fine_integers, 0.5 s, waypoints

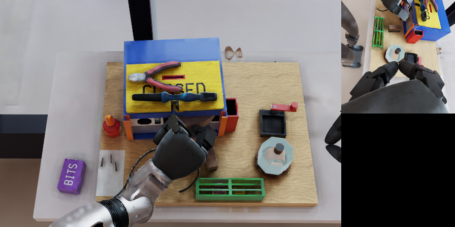R 304 -245 189, 23 63 -74, 95 2 31, 0, tips -9 74 122, -9 82 120, -47 34 57. L 373 -10 80, 75 -17 -64, 19 -87 46, 0, tips 20 74 116, 24 80 120, 51 33 44. Camera 3 2 892, 45 3 -89, 4 -100 -1
30418,-24523,18854,-17850,-20373,-9759,0,-950,7447,12169,-873,8232,12023,-4733,3420,5681,37294,-1010,7969,25041,5285,10871,0,2026,7443,11567,2422,8009,12022,5105,3315,4436

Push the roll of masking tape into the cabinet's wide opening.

30406,-24497,18844,-17838,-20370,-9754,0,-947,7468,12158,-875,8239,12026,-4733,3421,5678,38922,-869,8302,24979,5230,10974,0,2024,7450,11563,2423,8012,12024,5104,3316,4431
